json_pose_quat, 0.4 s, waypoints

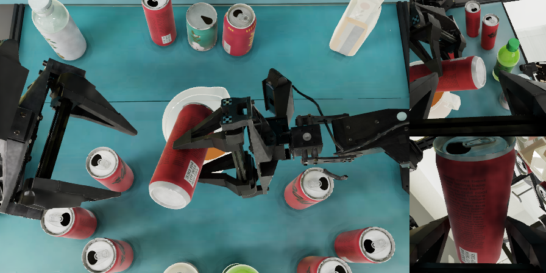R -40 34 274, -7 98 -21, -45 -22 -87, 55. L -68 101 388, -17 -85 -50, -98 18 1, 64. Camera -165 6 807, 28 1 -96, 0 -100 -1
{"right": {"position": [-0.040, 0.034, 0.274], "rotation": [0.605, -0.761, 0.157, 0.171], "gripper": 0.055}, "left": {"position": [-0.068, 0.101, 0.388], "rotation": [0.388, 0.556, -0.664, 0.315], "gripper": 0.064}}

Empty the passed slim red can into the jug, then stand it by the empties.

{"right": {"position": [-0.040, 0.033, 0.273], "rotation": [0.626, -0.777, 0.017, 0.062], "gripper": 0.043}, "left": {"gripper": 0.065}}
